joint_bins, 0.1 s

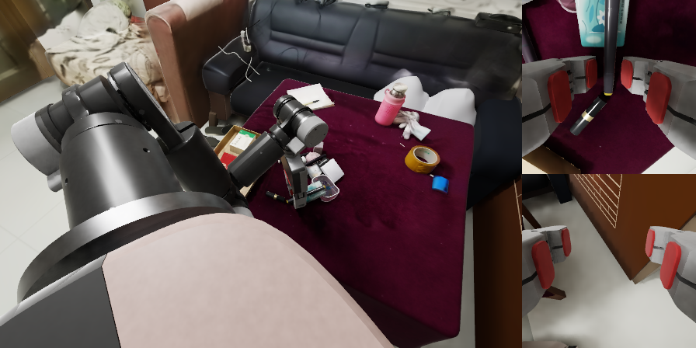R joints -108 91 -112 111 -28 -49 -154, 538 -418 41, 75 -1 -66, -1 -100 1, 106. L joints -105 -106 95 -104 13 110 17, 404 402 16, 17 -6 -98, -35 -94 -1, 39. Torso joints 118. Base. Head 58 52. Camera 42 66 776, 33 52 -79, 85 -53 0

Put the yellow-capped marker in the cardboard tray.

128 128 128 128 128 128 128 255 128 128 128 128 128 128 128 84 128 128 128 128 128 128
